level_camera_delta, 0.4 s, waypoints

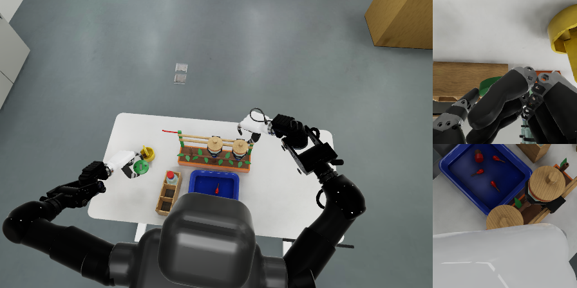R 127 910 476, -32 91 -25, -64 -1 77, 35, tips -37 130 190, -36 186 197, -41 131 146, -61 134 136, -82 139 129. L -313 1073 416, 70 71 -8, 11 0 99, 64, tips 51 98 185, 53 194 195, 56 125 144, 76 130 135, 97 134 126. Camera 1180, 1 90 44, 100 -2 0

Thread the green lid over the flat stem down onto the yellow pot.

R500500500500500500505t500500500i500500500 L501484591501476500456
